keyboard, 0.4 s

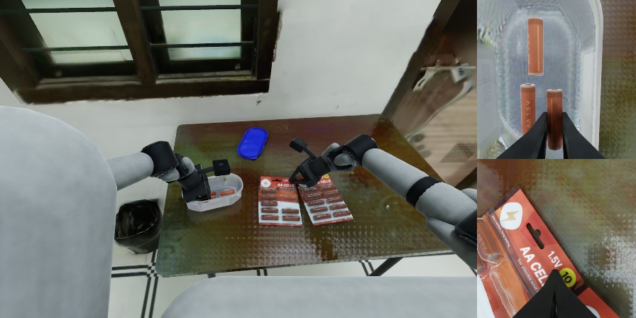R 174 598 484, -61 78 14, 57 30 76, 0. L -95 580 406, 34 94 7, 26 -2 -96, 13. Base. Camera 613, 0 72 70, 100 0 0

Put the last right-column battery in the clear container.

R> d1 f4 s5 k1 l1 L> d3 f2 w2 z15
